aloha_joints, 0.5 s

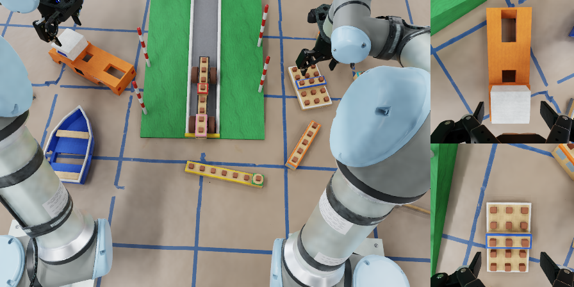R joints 82 -70 102 -123 -91 -24, 592 -329 91, 0 0 -100, 26 -97 0, 87. L joints -75 -114 -90 -65 91 132, 647 413 134, 0 0 -100, -89 46 0, 87. Camera -4 -44 900, 39 1 -92, 5 -100 1
[-1.307, -1.989, -1.569, -1.137, 1.581, 2.300, 0.99, 1.423, -1.217, 1.789, -2.146, -1.581, -0.419, 0.99]

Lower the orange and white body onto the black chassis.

[-1.303, -2.004, -1.570, -1.123, 1.579, 2.302, 1.00, 1.423, -1.217, 1.789, -2.146, -1.581, -0.419, 1.00]
